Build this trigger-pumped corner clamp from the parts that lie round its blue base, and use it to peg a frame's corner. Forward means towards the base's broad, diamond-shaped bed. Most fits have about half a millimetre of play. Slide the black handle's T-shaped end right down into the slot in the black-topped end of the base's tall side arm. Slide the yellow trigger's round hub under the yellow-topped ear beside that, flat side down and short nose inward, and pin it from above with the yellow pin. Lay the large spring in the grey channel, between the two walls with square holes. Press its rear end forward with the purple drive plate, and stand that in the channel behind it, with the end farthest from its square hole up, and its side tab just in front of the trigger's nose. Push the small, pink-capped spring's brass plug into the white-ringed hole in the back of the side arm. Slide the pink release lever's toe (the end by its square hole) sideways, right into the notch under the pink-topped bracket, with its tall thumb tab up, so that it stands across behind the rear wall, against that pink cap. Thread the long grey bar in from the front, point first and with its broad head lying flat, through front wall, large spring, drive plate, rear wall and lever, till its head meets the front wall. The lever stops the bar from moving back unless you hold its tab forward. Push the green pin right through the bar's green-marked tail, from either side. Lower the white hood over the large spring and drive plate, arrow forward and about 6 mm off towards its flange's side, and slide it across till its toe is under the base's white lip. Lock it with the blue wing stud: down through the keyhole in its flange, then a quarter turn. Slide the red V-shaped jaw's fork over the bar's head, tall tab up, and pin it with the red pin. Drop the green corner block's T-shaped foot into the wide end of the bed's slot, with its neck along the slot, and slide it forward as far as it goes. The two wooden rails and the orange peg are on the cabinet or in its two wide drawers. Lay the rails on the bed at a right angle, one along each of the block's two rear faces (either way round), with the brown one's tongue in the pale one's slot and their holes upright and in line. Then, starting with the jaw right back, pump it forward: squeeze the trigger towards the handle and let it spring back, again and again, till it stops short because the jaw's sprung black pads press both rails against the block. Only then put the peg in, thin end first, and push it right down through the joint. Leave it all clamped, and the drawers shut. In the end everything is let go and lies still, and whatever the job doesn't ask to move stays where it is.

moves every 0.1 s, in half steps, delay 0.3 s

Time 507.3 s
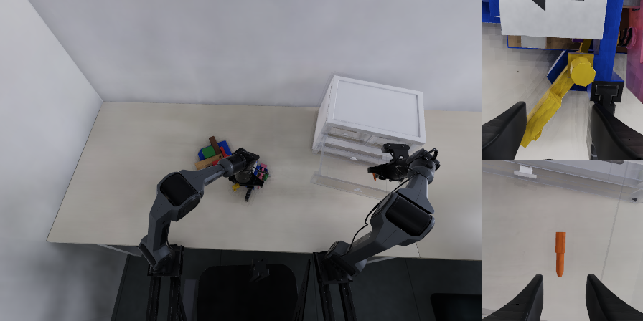C562 R627721344502597525600501491032 L497741345499600504592503461046

L517536473492502500493
L521536471492502496500
L521534471492500496500
L523534471492500496500
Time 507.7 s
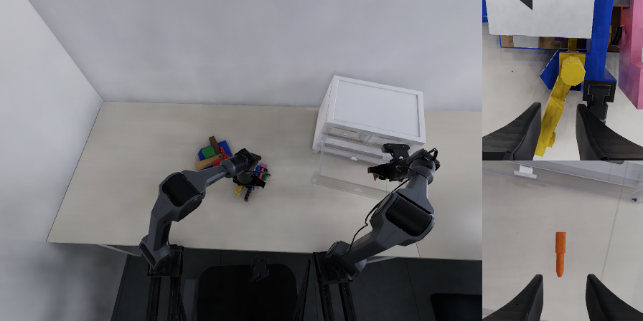C562 R627721344502597525600501491032 L498741344497600504592504461026

L523536471492502496500
L521536471492502496500
L523534471492502496500
L523534471492502496500
L521536471492500496500
L521536471492500496500
L523534471492500496500
L523534471492502496500
L519536473492502496525
L513536475492502496525
L505536480492502496529
L509536480492502494518
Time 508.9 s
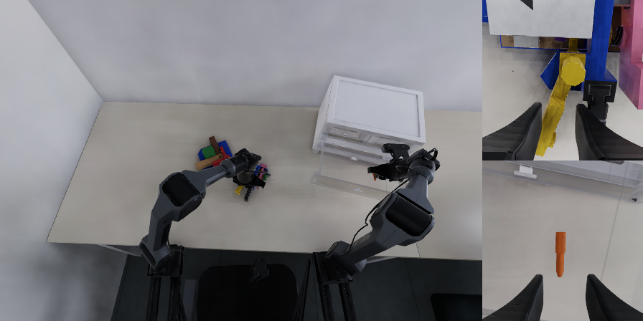C562 R627721344502597525600501491032 L498741344497600504592504461031

L509536480494504492524
L511536479494504492517
L513536479494504492519
L515538479494504492512
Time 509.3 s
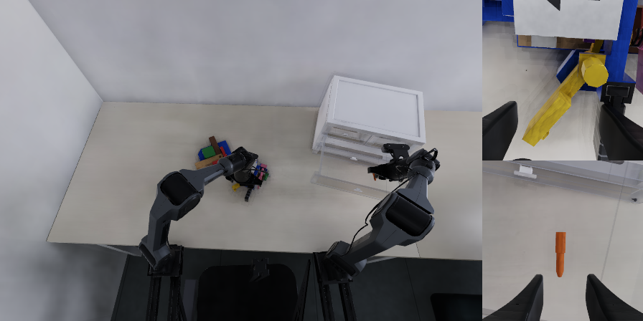C562 R627721344502597525600501491032 L494741345496600503593505462063

L519538477494504492506
L525538475494504492500
L531538470494504494492
L534538466492504496491
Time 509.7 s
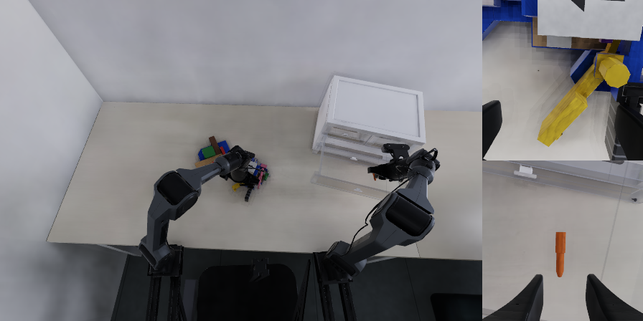C562 R627721344502597525600501491032 L492741347496600503593505463088

L538538464492504496481
L538536464492504496485
L534536466492502498493
L532536466492502498485
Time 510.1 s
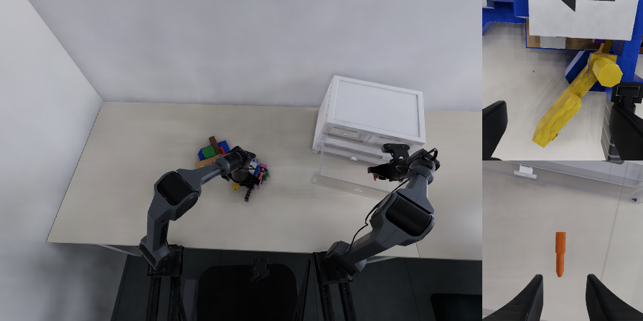C562 R627721344502597525600501491032 L493741346498600504592504462076

L536536464492502498486
L536536464492504498479
L532536466492504498486
L528536469492502498482
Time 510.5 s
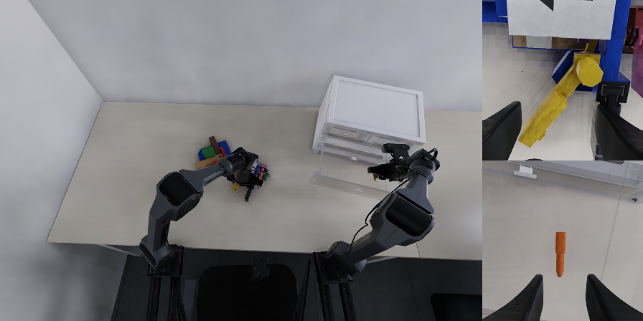C562 R627721344502597525600501491032 L496741345498600504592503462053

L521536471492502498488
L519534471492502498493
L521534471492500498500
L521534471492500496500
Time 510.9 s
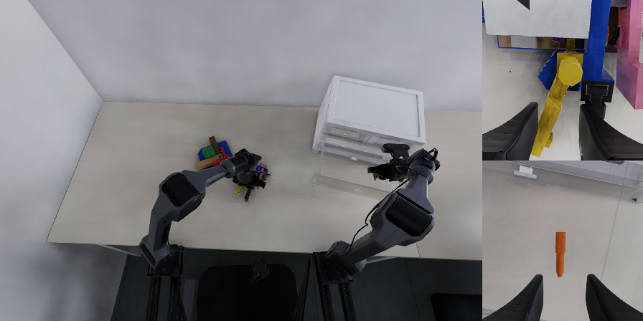C562 R627721344502597525600501491032 L498742344498600504592503461029

L523534471492500496500
L523534471492502496500
L521534471492502496500
L523534471492500496500
L523534471492502496500
L521534471492500496500
L521534471492500496500
L523534471492502496500
L523534471492500496500
L517534473492502496525
L513534475492502496525
L505534480492502496529
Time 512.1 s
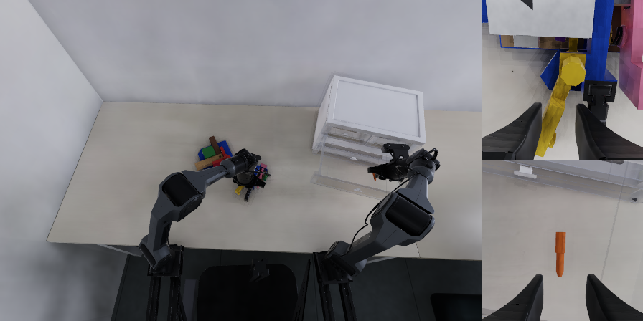C562 R627721344502597525600501491032 L497742344497600504592504461025

L511532479492502494518
L511530479494504492524
L513528477494504492516
L515528477494504492519
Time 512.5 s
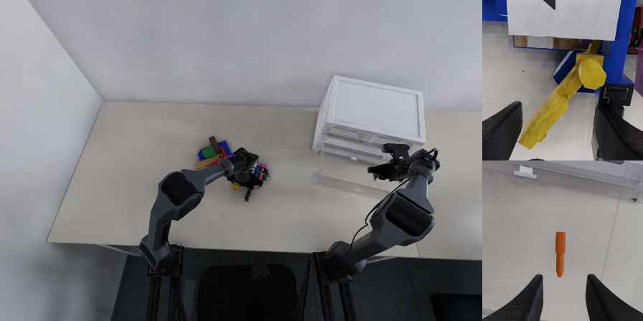C562 R627721344502597525600501491032 L495742345496600503593505463060

L517528477494504492512
L523528475494506492507
L527526473494506492500
L532526468494504492491
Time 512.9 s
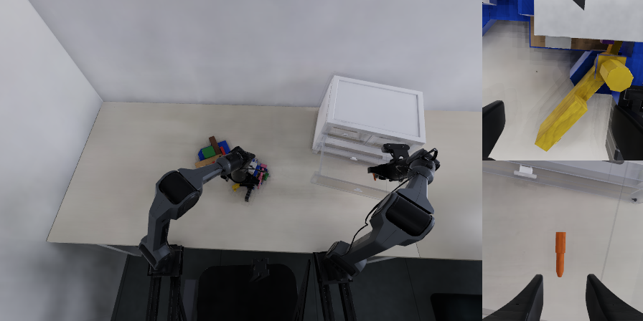C562 R627721344502597525600501491032 L491742346495600503593505463085

L538526464494504492491
L542526464494504494481
L542526464494504494485
L536526464492504496493
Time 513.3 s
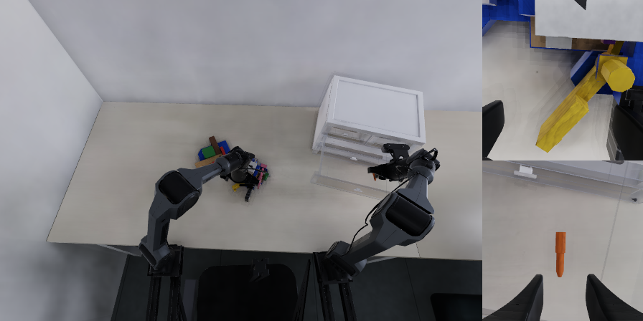C562 R627721344502597525600501491032 L492743346496600503593505463084

L534524466492504496485
L540524464492506496486
L538524464492504496479
L536524466492504496486
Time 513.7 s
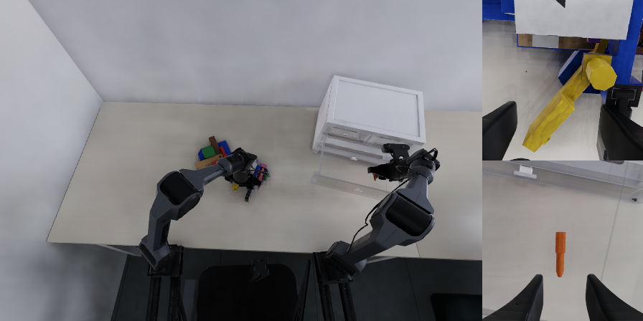C562 R627721344502597525600501491032 L494743345497600503593504463064

L530524468494504496482
L525524471494502498488
L523524473494502496493
L525522473494500496500
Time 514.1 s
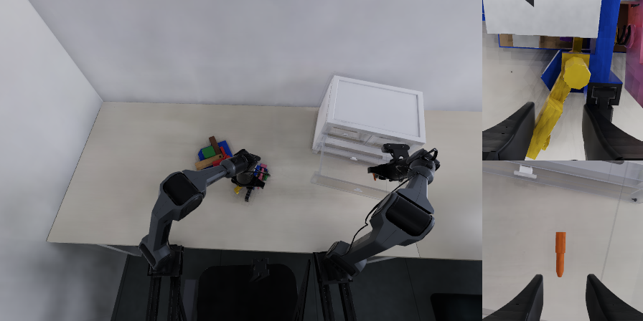C562 R627721344502597525600501491032 L497743344498600503592503461034

L525522473494500496500
L525524473492500496500
L525524473494502496500
L525522473494502496500
L525522473494502494500
L525524473494502494500
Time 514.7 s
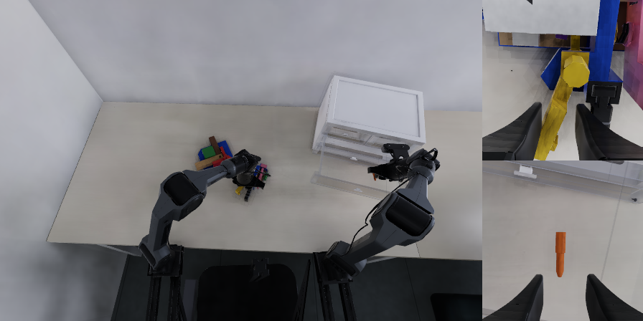C562 R627721344502597525600501491032 L497743344497600503592504461025

L525524473494502496500
L525522473494502494500
L525522473494502494500
L525524473494502496500
L521524475494502494525
L517524477494502494525
L509522482494502494529
L513522481494502492518
L513522481496504492524
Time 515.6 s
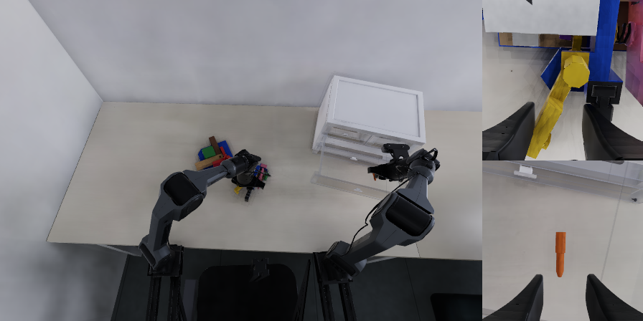C562 R627721344502597525600501491032 L497743344497600503592504461036

L515524481495506490516
L517524481495506490519
L519524481495506490512
L523524479495506490507
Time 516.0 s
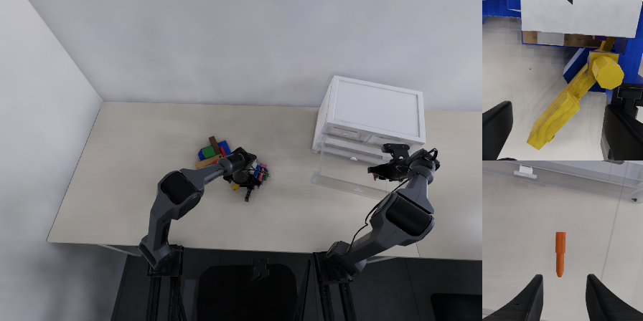C562 R627721344502597525600501491032 L493743345495600502593506463074

L529524477495506490500
L535524472496504492491
L538524468494504492491
L542524466494504494481
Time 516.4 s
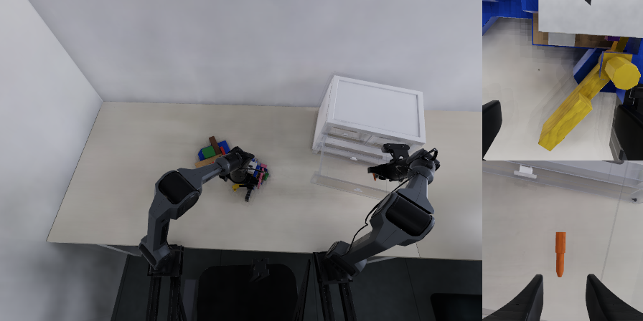C562 R627721344502597525600501491032 L491743346495600502593505463088

L542522466494504494485
L538522468494504496493
L536522468494504496485
L540522468494506496486
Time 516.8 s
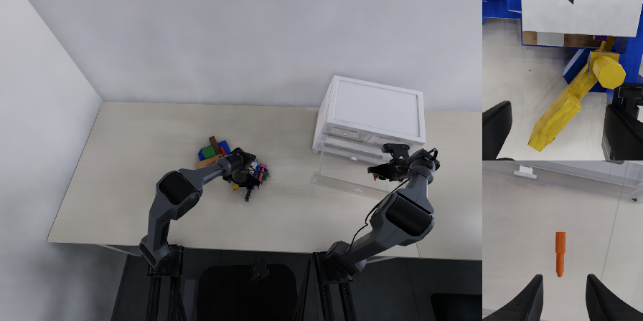C562 R627721344502597525600501491032 L493743345497600503593504462072

L540522468494504496479
L538522468494504496486
L533522470494504496481
L527520475494502496488
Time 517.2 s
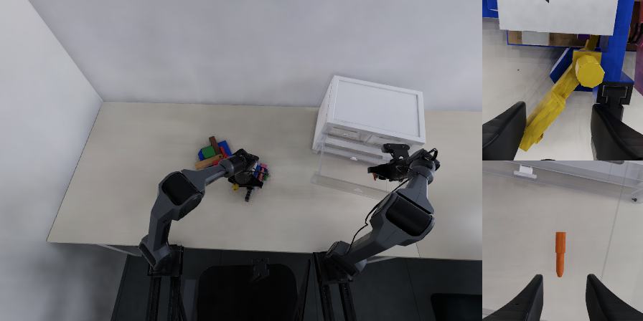C562 R627721344502597525600501491032 L496743344497600503592504462046

L523522475494502496494
L527522475494502494500
L527520477494502494500
L527522475494502494500
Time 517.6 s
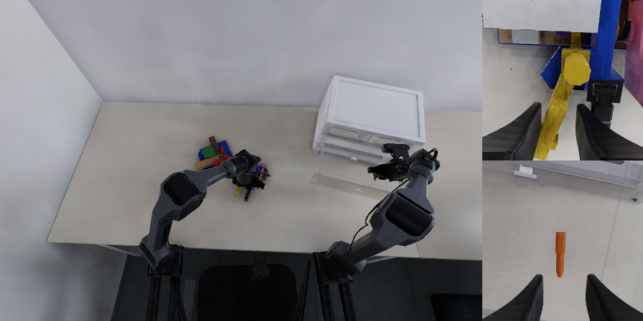C562 R627721344502597525600501491032 L497743343496600503592505461026

L527522477494502494500
L527520477494502494500
L527520475494502494500
L527522475494502494500
L527520477494502494500
L527520477494502494500
L527520477494502494500
L527520477494502494500
L523522477494502494524
L519522481496502492524
L509522486496502494529
L513520483495504490519
L515520485495504490524
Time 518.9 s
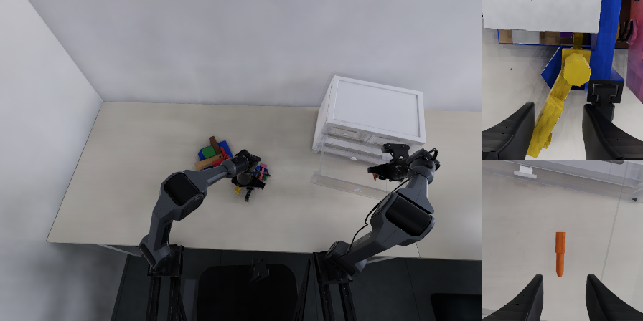C562 R627721344502597525600501491032 L496743344495600502592505462042

L517522485495506490516
L517522483495506490518
L521522483497506490512
L525522481497506490507
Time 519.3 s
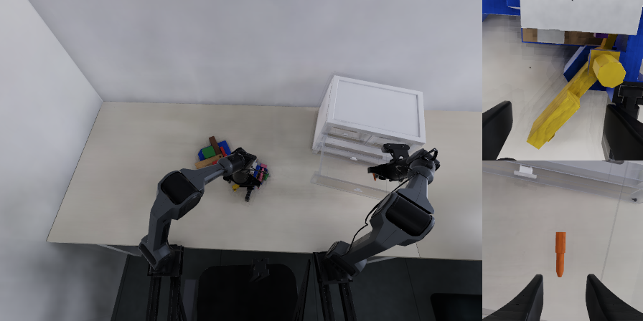C562 R627721344502597525600501491032 L493743345495600502593506463071

L529522479497506490500
L535522474495504490491
L541522470496504492491
L544522468496504492481
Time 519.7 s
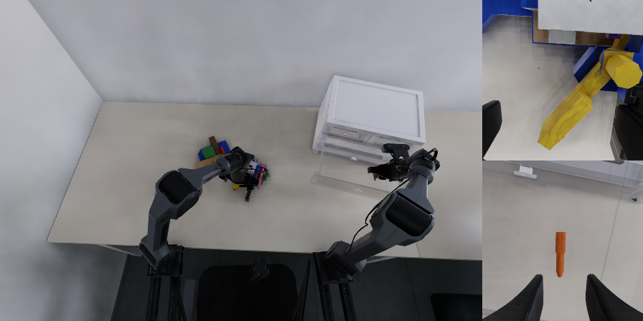C562 R627721344502597525600501491032 L491743346495600502593505463088

L544522468496504494485
L539522470494506494493
L537520472494506494485
L541520470494506494486
